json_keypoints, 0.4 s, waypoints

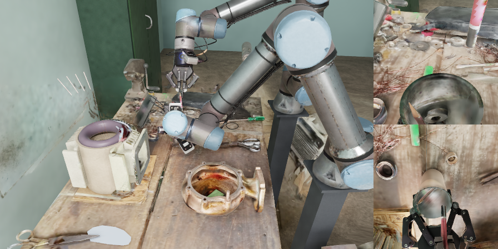R 548 12 224, 8 47 -88, -98 18 0, 6. L 568 35 70, 0 -77 -64, -100 0 1, 64. Camera 555 996 713, -2 -84 -53, -100 3 0
{"right": {"points": [537.6, -44.4, 329.1, 560.5, 9.6, 223.6, 534.7, 14.4, 223.7]}, "left": {"points": [568.7, 127.3, 146.0, 526.0, 34.7, 69.9, 610.3, 34.6, 69.4]}}

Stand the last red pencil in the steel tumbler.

{"right": {"points": [558.5, -24.2, 257.5, 578.5, 31.4, 152.5, 558.8, 34.8, 152.5]}, "left": {"points": [568.5, 128.5, 145.1, 545.9, 35.4, 69.6, 590.7, 35.3, 69.5]}}
